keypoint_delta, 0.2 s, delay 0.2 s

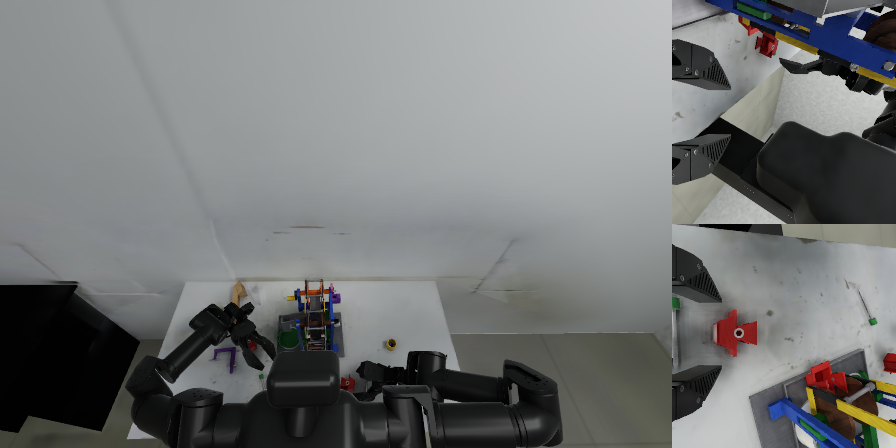R 106 1178 269, -52 85 9, 17 0 98, 71. L -223 1107 320, 72 14 -68, -57 -45 -69, 52. Camera 1232, 2 74 67, 100 -2 0

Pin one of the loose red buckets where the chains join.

R500500499499499495500500504 L492516519452544479480521478
